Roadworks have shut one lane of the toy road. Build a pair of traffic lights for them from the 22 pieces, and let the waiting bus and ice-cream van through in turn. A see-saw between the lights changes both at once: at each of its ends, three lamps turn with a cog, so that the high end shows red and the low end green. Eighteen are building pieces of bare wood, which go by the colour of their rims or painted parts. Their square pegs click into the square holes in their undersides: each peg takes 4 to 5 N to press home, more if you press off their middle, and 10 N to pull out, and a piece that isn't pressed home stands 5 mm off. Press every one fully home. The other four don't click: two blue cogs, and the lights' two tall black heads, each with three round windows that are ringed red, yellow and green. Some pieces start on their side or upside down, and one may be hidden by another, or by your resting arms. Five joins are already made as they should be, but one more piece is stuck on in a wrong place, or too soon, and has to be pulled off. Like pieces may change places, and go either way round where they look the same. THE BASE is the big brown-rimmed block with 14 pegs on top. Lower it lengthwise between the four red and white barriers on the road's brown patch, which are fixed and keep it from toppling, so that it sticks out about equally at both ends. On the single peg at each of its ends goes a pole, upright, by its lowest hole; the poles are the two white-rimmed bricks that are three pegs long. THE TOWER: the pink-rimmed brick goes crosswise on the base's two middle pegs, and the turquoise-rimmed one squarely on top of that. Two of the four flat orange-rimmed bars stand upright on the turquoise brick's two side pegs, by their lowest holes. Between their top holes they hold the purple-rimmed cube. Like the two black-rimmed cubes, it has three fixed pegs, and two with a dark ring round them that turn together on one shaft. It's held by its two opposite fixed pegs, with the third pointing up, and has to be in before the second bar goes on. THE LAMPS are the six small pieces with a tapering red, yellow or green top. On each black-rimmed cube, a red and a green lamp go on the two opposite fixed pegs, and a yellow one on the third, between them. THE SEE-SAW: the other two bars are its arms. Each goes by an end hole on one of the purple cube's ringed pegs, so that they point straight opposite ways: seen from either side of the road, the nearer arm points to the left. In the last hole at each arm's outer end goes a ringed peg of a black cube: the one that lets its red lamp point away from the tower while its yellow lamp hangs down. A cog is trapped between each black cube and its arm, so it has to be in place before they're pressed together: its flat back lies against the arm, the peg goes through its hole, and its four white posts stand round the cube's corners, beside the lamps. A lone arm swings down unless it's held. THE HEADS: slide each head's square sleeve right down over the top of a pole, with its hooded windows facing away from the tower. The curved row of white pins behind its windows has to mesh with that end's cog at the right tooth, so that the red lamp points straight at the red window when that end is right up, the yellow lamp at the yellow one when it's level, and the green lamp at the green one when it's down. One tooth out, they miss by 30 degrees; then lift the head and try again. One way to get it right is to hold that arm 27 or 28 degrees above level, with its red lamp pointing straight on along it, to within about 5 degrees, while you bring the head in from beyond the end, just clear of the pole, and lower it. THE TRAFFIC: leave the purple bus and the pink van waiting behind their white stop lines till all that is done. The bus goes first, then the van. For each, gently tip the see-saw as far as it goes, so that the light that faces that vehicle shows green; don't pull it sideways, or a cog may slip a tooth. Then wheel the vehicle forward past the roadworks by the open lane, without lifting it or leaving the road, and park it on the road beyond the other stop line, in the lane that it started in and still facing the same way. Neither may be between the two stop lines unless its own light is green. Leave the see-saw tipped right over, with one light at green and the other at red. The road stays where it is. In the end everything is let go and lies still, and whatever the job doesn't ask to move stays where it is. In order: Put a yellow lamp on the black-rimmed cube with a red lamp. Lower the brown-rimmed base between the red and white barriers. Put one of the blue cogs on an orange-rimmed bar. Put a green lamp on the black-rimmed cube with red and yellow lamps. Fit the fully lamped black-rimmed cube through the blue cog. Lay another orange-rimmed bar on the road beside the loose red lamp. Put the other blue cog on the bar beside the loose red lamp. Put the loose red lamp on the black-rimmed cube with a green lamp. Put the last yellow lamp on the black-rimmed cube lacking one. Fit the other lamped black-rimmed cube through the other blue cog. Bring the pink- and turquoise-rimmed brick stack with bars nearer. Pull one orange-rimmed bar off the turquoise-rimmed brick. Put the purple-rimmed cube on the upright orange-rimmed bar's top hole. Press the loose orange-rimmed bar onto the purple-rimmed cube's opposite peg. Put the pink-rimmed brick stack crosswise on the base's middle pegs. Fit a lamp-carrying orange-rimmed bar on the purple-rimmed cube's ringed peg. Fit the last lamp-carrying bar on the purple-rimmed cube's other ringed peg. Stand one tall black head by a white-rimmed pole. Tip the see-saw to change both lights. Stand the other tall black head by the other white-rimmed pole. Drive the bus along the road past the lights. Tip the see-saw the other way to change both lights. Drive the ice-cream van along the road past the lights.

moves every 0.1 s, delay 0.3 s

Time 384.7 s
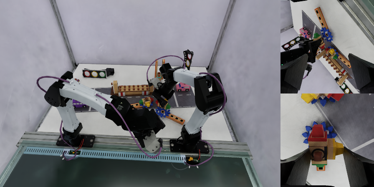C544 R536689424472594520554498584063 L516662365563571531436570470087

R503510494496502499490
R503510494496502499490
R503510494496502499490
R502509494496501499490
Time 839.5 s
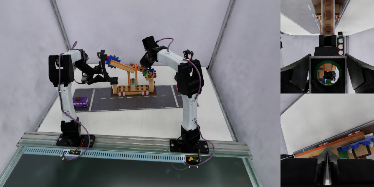C544 R505655478484566574578554469000 L445673468565576502496501600072

L499502502
L499502502
L499502502
L499502502
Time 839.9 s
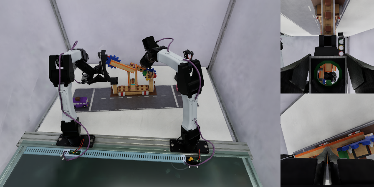C544 R505655478484566574578554469000 L445673468564577502497501600072

L499502502
L499501502
L499501502
L498501502
L498501502
L498501502
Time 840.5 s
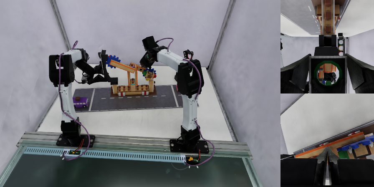C544 R505655478484566574578554469000 L445673468563578501496501600072

L498501502
L498501502
L499501502
hold
L500501501
L500502501501501500490
L500504502500501499490
L500506502
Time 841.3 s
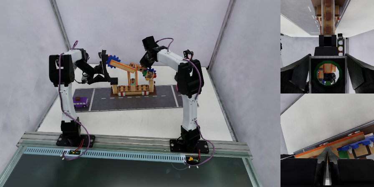C544 R505655478484566574578554469000 L445674468563578501496501600072

L500509502500502498490
L501510501500502497490
L501511501500502497490
L501510500501502497490
L501510500501502496490
L501512499501501496490
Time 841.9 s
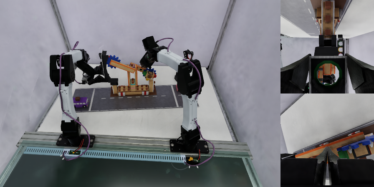C544 R505656478484566574578554469000 L445675469562578500496503600072

L501514499501501496490
L500514498501501496490
L500512498500501496490
L500511498500501496490
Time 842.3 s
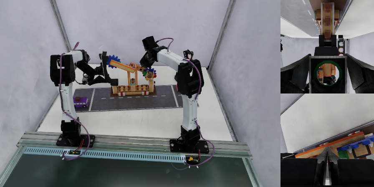C544 R505656478484566574578554469000 L445677469563578500497502600072

L500510498500501496490
L500510498500501496490
L500509498500501497490
L500509498500501497490
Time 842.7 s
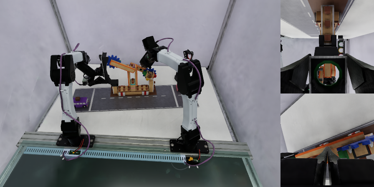C544 R505655478484566574578554469000 L445678469563578500497502600072

L500508498500501497490
L500508498500501497490
L500508498500501497490
L500508498500501497490
L501508498500501497490
L501507498500501497490
L501505498
L501504498
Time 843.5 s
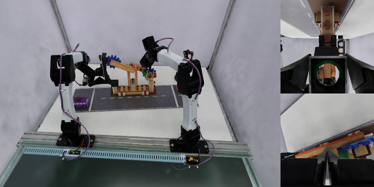C544 R505655478484566574578554469000 L445679469563577500497502600072

L501504498
L501504498
L501504498
L501504498
L501504498
L501504498
L501503498
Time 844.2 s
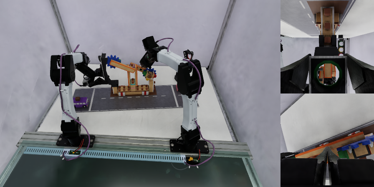C544 R505655478484566574578554469000 L445680469565576501497502600072

L501503498
L501503498
L501503498
L501503498
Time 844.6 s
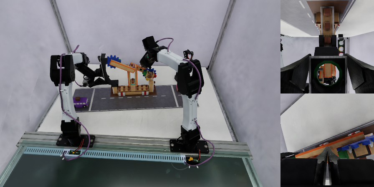C544 R505655478484566574578554469000 L445680469565576501497502600072

L501503498
L501503499
L501503499
L500503499
L500503499
L500503499
L500503499
L500502499
L500500500500500500490
L500500500500500500517
L500500500500500500517
L500500500500500500516
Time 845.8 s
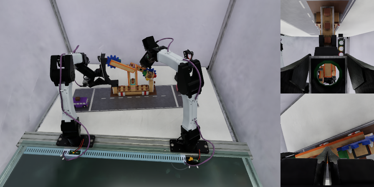C544 R505655478484566574578554469000 L445680469566575501497502600072

L500496500
L501492501
L501492501
L501492501
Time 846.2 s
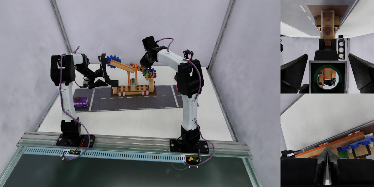C544 R505655478484566574578554469000 L445682469566576500497503600087

L501492501
L501492501
L501492501
L500492501
L500492501
L500492501
L501492501
L501492501
L501492501
L501492501
L501492501
L501492501
L500492501
L500492501
L500492501
L501492501
L501492501
L500492501
L500492501
L500492501
L501492501
L501492501
L501492501
L500492501
L500492501
R500496500 L496493501
R499492501 L491494501
R498481501 L481496501
R498470501 L471498501
R500463499501499500540 L462496501
R504466493500499500540 L460495500502500499500
R516476484499499499539 L463488499505500499500
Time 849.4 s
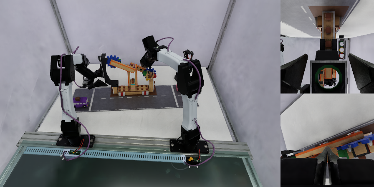C544 R505654478484566573579553469000 L443682469566576500498502600087

R526480477499498499508 L467483497508500498500
R525482479500498500505 L479486497506501498500
R533480480503496500500 L483476497510501498500
R540482485505495500500 L486467497514502498500
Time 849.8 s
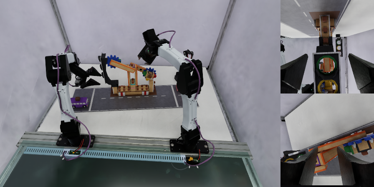C544 R505645477484565574578554470043 L431679469565575505495498600087

R543490486505493499500 L484459498517501499500
R545490494509491499500 L483457497518502500460
R542489500513489499500 L485459496518503501460
R542489504515487499500 L487462496518504501460
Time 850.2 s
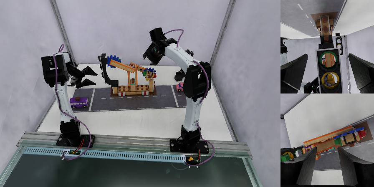C544 R513641471483565574579554471046 L425677468565575508496493600087

R541491508518487497500 L489463496518505502460
R539491512520486496500 L489464496519506504460
R537491513522485495500 L491465496519507505471
R537490515523485493500 L493466496519508506493
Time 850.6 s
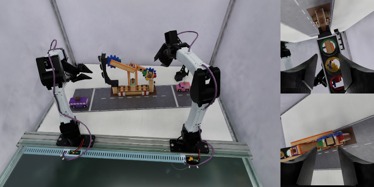C544 R529643469481562576581554476046 L420667467564575519498477597045

R538490516524485492500 L493468495519508507500
R534488516524486491500 L494471496517508508500
R534488515525487489500 L494473495517508510500
R535488515525487488500 L494474496517508511500
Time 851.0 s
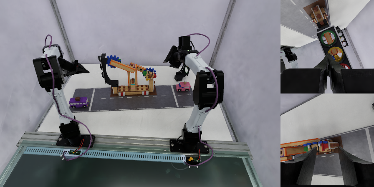C544 R545646472477553582584553490046 L417658465561574528506461592000

R533489513524488488500 L494477496516508511500
R535490513524489487500 L494479496516508513500
R536493513523489485500 L494480497516509514500
R533497513521489486500 L495482497514508514500
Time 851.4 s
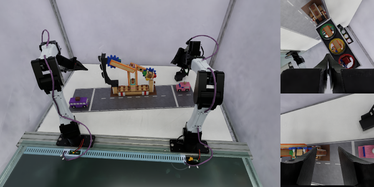C544 R558649475475542587589546503046 L417652463558574533516449585000

R536502514520490485500 L496481498514509514500
R536506514519490484500 L497482498514509515500
R534506513518491484500 L498483498513509515500
R535507515518492484500 L500483498513510515500
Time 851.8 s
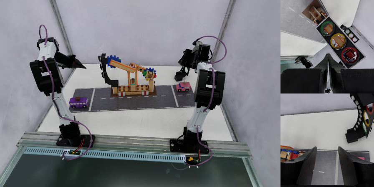C544 R570649479474530592593534515046 L416647462553575538527442577000

R535509516517492484500 L500483499514510515500
R534511517517493484500 L500483500513510515500
R532515520514493486500 L501483500514511517500
R526514522513494487500 L501482501514511518500
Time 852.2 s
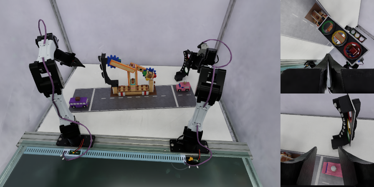C544 R581653483473521594595521522046 L415643460548577542540438568000

R520508521512494489500 L500484501513510516500
R513500522512495491500 L500483501513510517500
R510492521512496492500 L499483502513510517500
R507489519511497493500 L500484503512509516500
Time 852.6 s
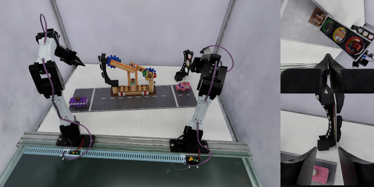C544 R590664488472518594596511526046 L417640459542578545554438557000

R505490515509497494500 L501483503513509517500
R503491512507498495500 L500483504513509517500
R503490510506498496500 L500483504513509517500
R502489509506498496500 L500482506512508516500
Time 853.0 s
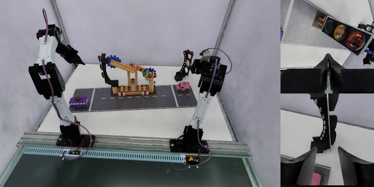C544 R593668493471515595596506528046 L418636459537579549567441546000

R502488508506498497500 L499484506512507515500
R501489507505498497500 L500484507511507514500
R501489506505498497500 L499484507511507514500
R501489506505498497500 L498485508510505511500
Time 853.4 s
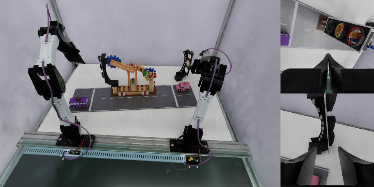C544 R594668494471514595596505528046 L419633458531580552577447535000

R501489506505498497500 L497488507508503508500
R501489506504498497500 L497492506506501505500
R501490506504498497500 L497492506506500503500
R501490506504498497500 L498491506506500503500
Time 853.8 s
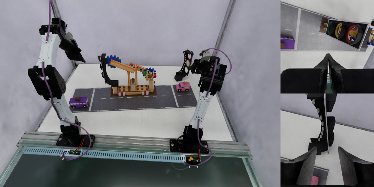C544 R594668494471514595596504528046 L420631458527579555584453527000

R501491506504498497500 L499491506506500503500
R501491506504498497500 L499493507505500503500
R501491506504498497500 L499493508505501502500
R501491506504498497500 L499493508505501502500
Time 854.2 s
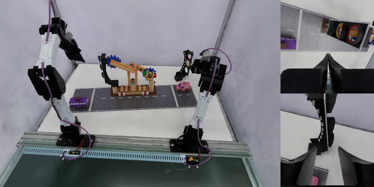C544 R594668494471513595596504528046 L419631458526579555585454527000

R501491506504498497500 L499493508505500502500
R500492504504498498500 L499493508505500502500
R499494502503498498500 L499493508505500502500
R498497500 L499493508505500502500
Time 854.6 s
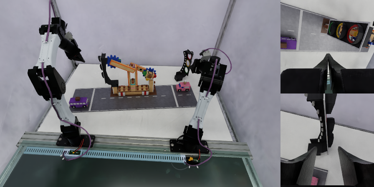C544 R594667494471513595596503528046 L419631458525579555585455526000

R499498500 L499493508505500502500
L499493508505500502500
L499493508505500502500
L499494507504500501500
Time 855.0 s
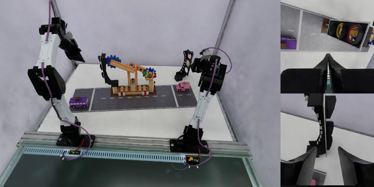C544 R594666495471511595596501529046 L419631458525579555585455526000

L499494506504500501500
L499496504
L499496504
L500497503
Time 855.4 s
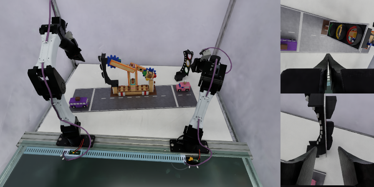C544 R594666495471511595596500530046 L419630459524579557586455526000

L500497503
L500497503
L500497503
L500497502
